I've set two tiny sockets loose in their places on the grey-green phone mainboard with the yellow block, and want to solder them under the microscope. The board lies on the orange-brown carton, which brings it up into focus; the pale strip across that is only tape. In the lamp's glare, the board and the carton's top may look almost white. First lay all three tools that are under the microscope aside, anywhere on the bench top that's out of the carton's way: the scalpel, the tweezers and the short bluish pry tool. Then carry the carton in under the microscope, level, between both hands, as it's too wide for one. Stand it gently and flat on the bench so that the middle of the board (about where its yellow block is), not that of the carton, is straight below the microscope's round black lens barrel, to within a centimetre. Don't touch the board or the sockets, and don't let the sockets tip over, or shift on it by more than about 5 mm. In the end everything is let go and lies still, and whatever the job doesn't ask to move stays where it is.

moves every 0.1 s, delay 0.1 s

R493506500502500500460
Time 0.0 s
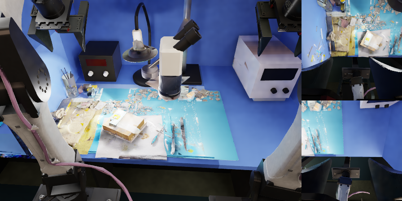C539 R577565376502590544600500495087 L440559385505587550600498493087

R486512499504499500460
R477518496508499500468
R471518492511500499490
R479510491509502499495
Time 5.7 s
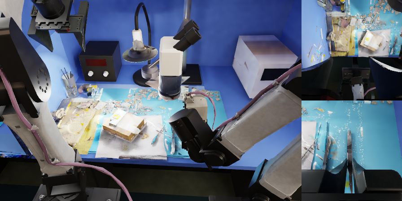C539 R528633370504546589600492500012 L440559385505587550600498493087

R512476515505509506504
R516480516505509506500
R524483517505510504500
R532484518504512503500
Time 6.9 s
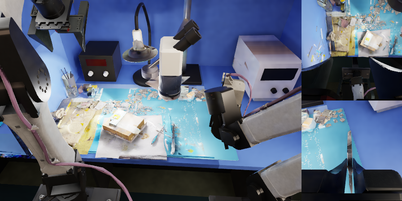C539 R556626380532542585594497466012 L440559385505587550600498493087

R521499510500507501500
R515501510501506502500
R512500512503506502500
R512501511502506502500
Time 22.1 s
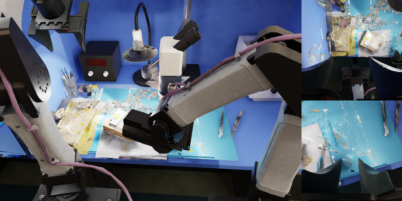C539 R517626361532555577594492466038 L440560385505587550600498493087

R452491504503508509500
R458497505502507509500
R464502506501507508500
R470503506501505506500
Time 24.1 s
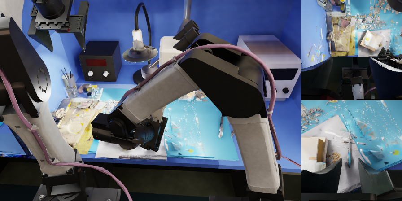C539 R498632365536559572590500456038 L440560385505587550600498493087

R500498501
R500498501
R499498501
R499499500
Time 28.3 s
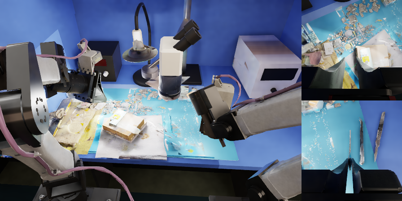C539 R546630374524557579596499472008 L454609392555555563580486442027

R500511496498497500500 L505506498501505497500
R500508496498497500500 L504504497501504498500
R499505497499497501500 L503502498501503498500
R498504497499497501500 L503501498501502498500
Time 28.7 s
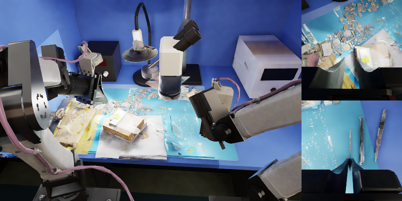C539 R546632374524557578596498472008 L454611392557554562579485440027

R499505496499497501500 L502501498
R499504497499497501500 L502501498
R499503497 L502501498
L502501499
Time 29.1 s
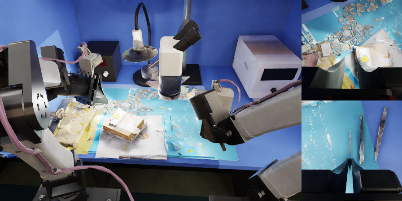C539 R546633373523558578596498473008 L455611391558553562578485440027

R498499500
R499498501
hold
hold
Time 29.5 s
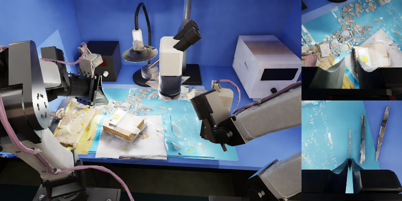C539 R546633373522558578597498475008 L455611391559553561578485439027

hold
hold
R500500500500501500515
R500500500500501500515
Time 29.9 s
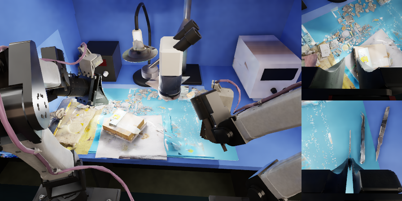C539 R546633373521558578597499475010 L455611391559552561578485439027

R500500500500501500510
hold
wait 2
R500489499
R500478498
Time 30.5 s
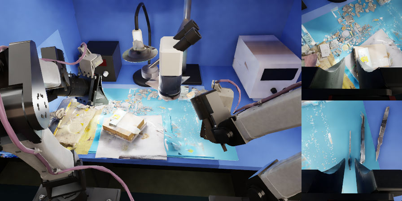C539 R546633373522558578597499474022 L455611391559553561578485439027

R494464503504497501500
R487456509507493502500
R481468507507486500500
R476480504505480496500
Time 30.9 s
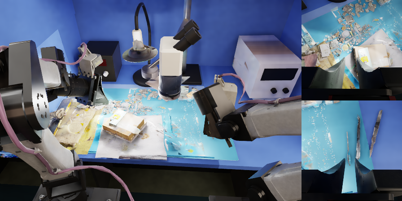C539 R547626371521558578597497476022 L455611391559553561578485439027

R469492500504476493500
R467501494503474491500
R465508488502474488500
R465510484502475486500
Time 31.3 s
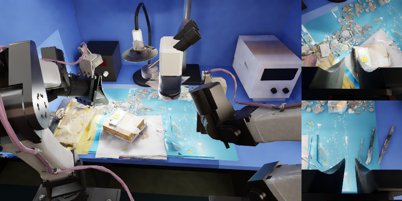C539 R537622372505551586600494498022 L455611391559553561578485439027

R462508483502477485500 L499501500500501500500
R463507483503479484500 L499503500
R475504489503486488500 L499503500
R474498491505488489500 L500504500501503499500
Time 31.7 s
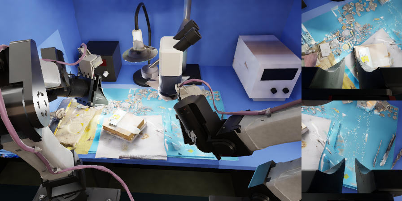C539 R525624368490550586596483521022 L455612391559553561578484439027

R468493491506487489500 L500507499502504498500
R469491493505488491500 L501507499502505498500
R464485497506487492500 L502510497502506497500
R459483498506485492500 L502511498503507496500
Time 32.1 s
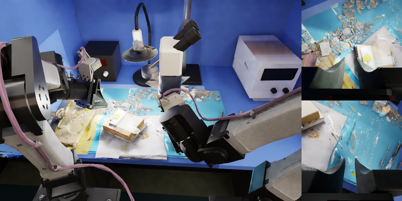C539 R517626363483550585589471535022 L454614391560553560577484438027

R464486499505486493500 L502509498502507496500
R465487503505484493500 L503510497503508496500
R463488506504480493500 L504511497504509496500
R460492512503475493500 L504515496504509495500
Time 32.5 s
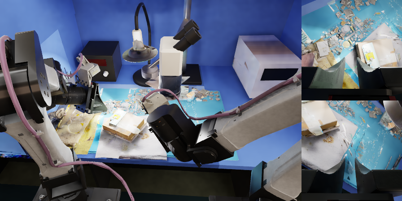C539 R506622364474547584581463546022 L453619391565550557573482434027

R462497517501472493500 L505515495504510495500
R470504522500473494500 L506511496504509495500
R474507520499474495500 L506507498505508496500
R476507517499476497500 L505504498505506497500
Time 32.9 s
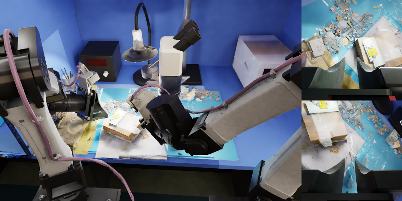C539 R499622370462547579570459558022 L453625390570547553568479430027

R478503510499481498500 L504501499504505497500
R477501507500485500500 L504499499503504497500
R477499507501489501500 L504498500503503498500
R480500508501492501500 L503498500502502498500
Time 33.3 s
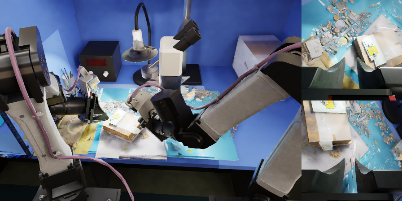C539 R495626374451550571558458570022 L453627389573545552564480426027

R483500508500494501500 L503498499502502498500
R484499508501495502500 L503499499501502498500
R484498509501495502500 L503499499501502498500
R485499508501495502500 L503499499501502498500
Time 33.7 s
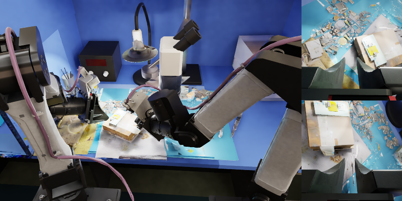C539 R493628376449551569556458572022 L454628389573544552564481426027

R486497508501496502500 L503498500501502498500
R488496506501496502500 L503498500501502498500
R489495505501497502500 L502498500
R490494504501497502500 L501498500
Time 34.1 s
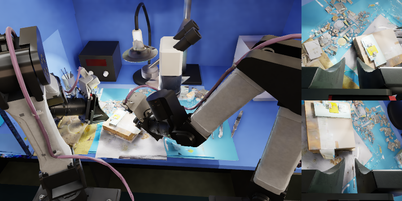C539 R492629377448551569555458572022 L454628389574543551563480425027

R490494504501497502500 L500498500
R490494504501497502500
R490494504501497502500 L499499502
R493495503501497501500 L499499502
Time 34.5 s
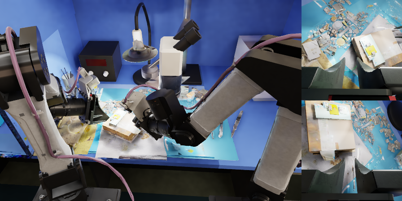C539 R491629377448551569555458573022 L454628388575542550562480424027

R496498502 L499499502
R498499501 L499498502
L499498502
L499498502
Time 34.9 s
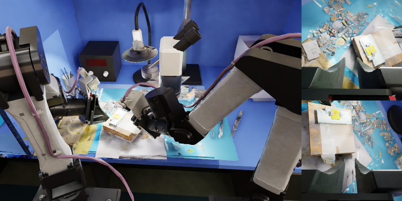C539 R489628378446550568553458574022 L454628388575542550562480424027

L499499502
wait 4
R496502498499500501500 L500497500500500501500
R491505496497500501500 L501494500500501503500
R489504496497499501500 L502495497498502503500
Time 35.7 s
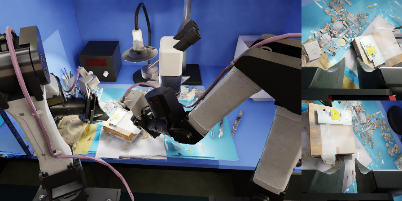C539 R489628378446550567553458574022 L454627389575542550562479424027

R488503497498499502500 L502495495498502503500
R489500494498498502500 L505496495499502501500
R489497491498497503500 L508496495500502499500
R491492489499496504500 L510495492499502498500
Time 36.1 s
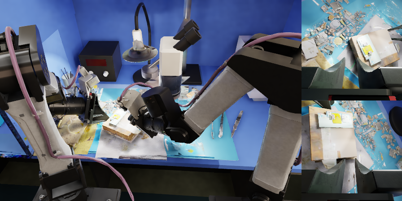C539 R486628379445550567553459574022 L455626387576544548561475425027

R494490487499496504500 L513494487498501497500
R497487484499496504500 L515492484498501496500
R500485481500496504500 L517492481497501495500
R506486479500496503500 L521493478496501495500
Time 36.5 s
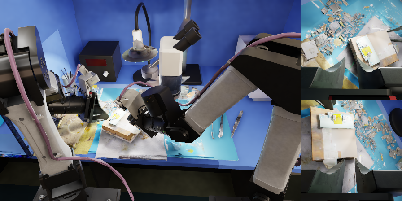C539 R486627378444550566553459575022 L455624386576543549562477425026

R511489478500496502500 L524493475495500494500
R515491479500496502500 L527494474494500494500
R517491479500495502500 L529496473492499493500
R519493480499494502500 L531498475491498493500
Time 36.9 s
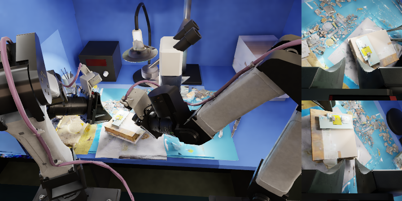C539 R490623374443549566552459575022 L459621381576543549562475425026

R519494480499493502500 L532499477491497492500
R520496483499492502500 L533500480490497492500
R520498484499492502500 L533502481489496492500
R521499487499491502500 L534504483489496493500
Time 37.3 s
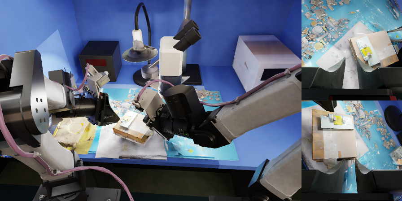C539 R498621370441548565551460576022 L467619378576542550563474427026

R521500488499490501500 L534506485489495493500
R521501490499489501500 L533508488489495493500
R519502490499489502500 L532510489489494494500
R518503491500488502500 L532510491490494494500
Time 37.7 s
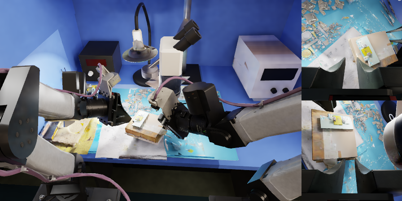C539 R508620371440549564549460577022 L477619378576540551564471429026

R517504491499488502500 L531510493491494494500
R515505492499488502500 L529511494491494494500
R513507492499488502500 L528512494491495495500
R511509492499488502500 L526513494492495495500
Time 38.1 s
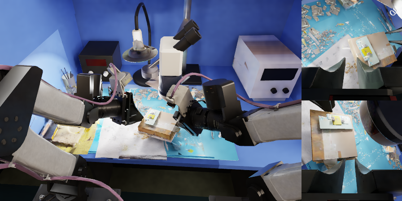C539 R517620373439548563548459578022 L485619379575538554566469431026

R510511492499488502500 L526514494493496496500
R507513491498489502500 L523516493493496496500
R505516490497489502500 L521517493494497496500
R502517490497490503500 L517518492495497496500
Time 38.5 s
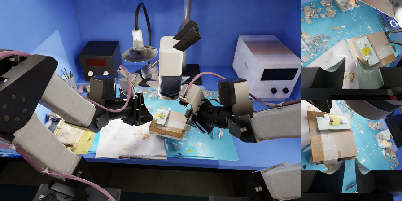C539 R526622377439548563547458578022 L494622381574537557568467434026

R500518489497490503500 L515518492495498497500
R497520487497491503500 L512518490495499497500
R495519487497492503500 L511517490496500497500
R493518485496492503500 L509515488496500498500
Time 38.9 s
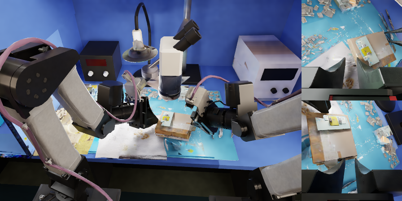C539 R530626379439548563547458578022 L497625382573536559569465436026

R492516483495492503500 L508514486495501498500
R493509484496493503500 L503511487496501500500
R494505486497495503500 L500510488496500501500
R496503487497496502500 L498508490496499502500
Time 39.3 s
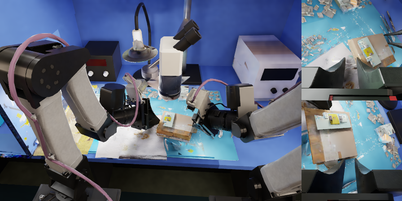C539 R531629379439549562546458578022 L498627383572534561569465437026

R497502488497497501500 L495507492497498502500
R499500490498497501500 L494504495499497502500
R502498495500499500500 L493500498500496502500
R501498496 L493500498500496502500
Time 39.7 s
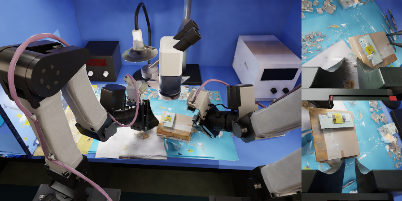C539 R531629378438550560545460580022 L498629382571537560570464438026

R499498496 L494500499501496502500
R499499496 L495500499501497502500
R499499496 L495501499501497502500
R499500496 L495500499501497502500
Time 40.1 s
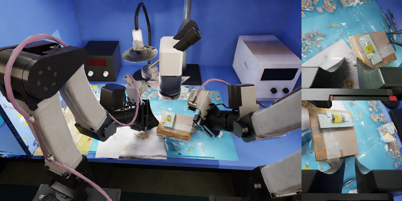C539 R531629378438550560545460580022 L498629382571537559570463439026

R499499496 L495500499502497501500
R499500497 L495501499501497501500
R499501497 L496502498
R499503496
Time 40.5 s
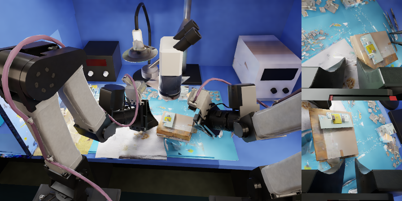C539 R531628378438549561545459579022 L497629382569537561572465440026

R499503497
R500503497 L500501498
R500503497 L501501498
R500503497
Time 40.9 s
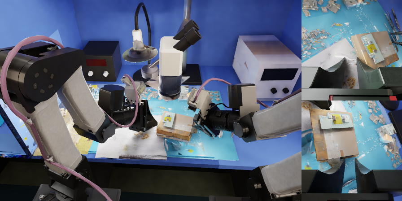C539 R531628378437549560545459580022 L496629382569538562573465441026

R500503497
R500502498
hold
hold
